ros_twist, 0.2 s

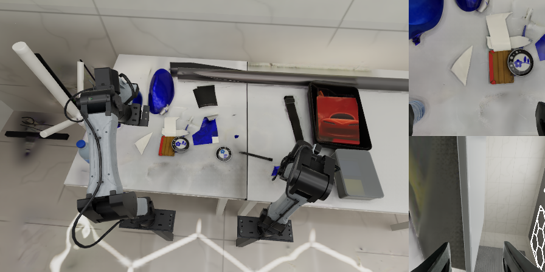R 225 -490 87, -3 -99 -17, 2 -17 99, 44. L 280 275 296, 45 1 -89, -1 -100 -1, 98. Camera -137 0 931, 50 3 -87, 8 -100 0

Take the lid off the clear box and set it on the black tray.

right_twist: {linear: {x: -0.005, y: -0.057, z: -0.014}, angular: {x: 0.00, y: -0.01, z: -0.03}}
right_gripper: {position: 0.040}
left_twist: {linear: {x: 0.000, y: 0.000, z: 0.000}, angular: {x: 0.00, y: 0.00, z: 0.00}}
left_gripper: {position: 0.098}
